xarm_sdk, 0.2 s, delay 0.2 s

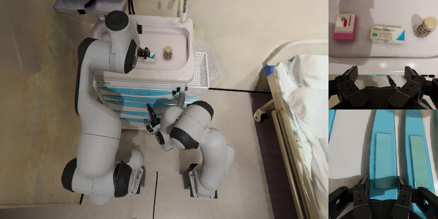R 408 150 169, 86 50 9, -10 -1 99, 49. L 427 187 636, 45 1 -89, 0 -100 -1, 85. Camera -174 28 1250, 47 1 -88, 6 -100 2
right.set_servo_cartesian([407.7, 150.3, 169.1, 84.6, 2.6, 119.9])
right.set_gripper_position(491)
left.set_servo_cartesian([426.9, 187.2, 635.7, -179.6, -27.0, 0.0])
left.set_gripper_position(849)

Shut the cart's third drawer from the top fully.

right.set_servo_cartesian([417.2, 152.6, 168.0, 85.4, 2.3, 119.9])
right.set_gripper_position(661)
left.set_servo_cartesian([427.8, 187.1, 636.2, -179.6, -26.9, 0.1])
left.set_gripper_position(850)
